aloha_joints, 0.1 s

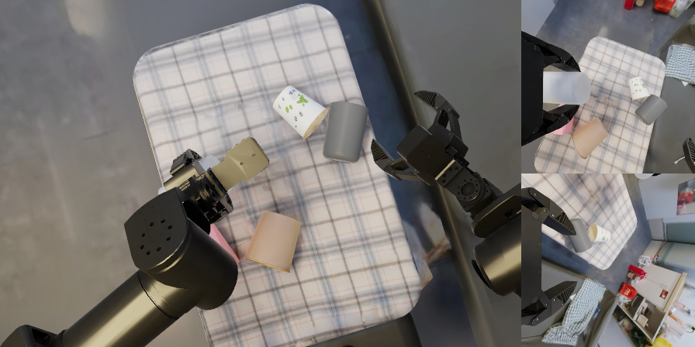R joints 5 -30 14 -122 0 55 14, 473 -222 158, 72 20 -66, 50 -81 30, 94. L joints -54 32 -70 -108 8 83 -39, 461 102 155, 21 -13 -97, -93 -32 -16, 69. Camera 363 41 1169, 8 -2 -100, -30 -95 0
[-0.937, 0.559, -1.230, -1.885, 0.140, 1.454, -0.684, 0.73, 0.083, -0.525, 0.253, -2.135, 0.006, 0.952, 0.247, 1.00]

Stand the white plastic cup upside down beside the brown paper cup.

[-0.714, 0.653, -1.020, -2.091, 0.171, 1.398, -0.589, 0.68, 0.008, -0.631, 0.374, -2.116, 0.061, 0.951, 0.315, 1.00]
